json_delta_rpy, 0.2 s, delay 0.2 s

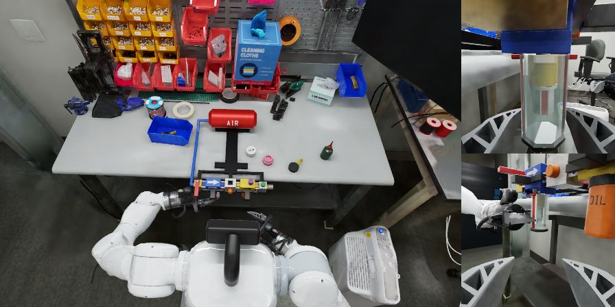R 299 -53 -76, 56 83 0, 83 -56 0, 44. L 397 88 -62, 23 -97 1, -97 -23 1, 39. Camera -143 2 1061, 56 2 -83, 5 -100 1

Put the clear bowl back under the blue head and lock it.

{"right": {"grip": 0.59}, "left": {"position": {"x": -0.1, "y": 0.0, "z": 0.6}, "grip": 0.00}}
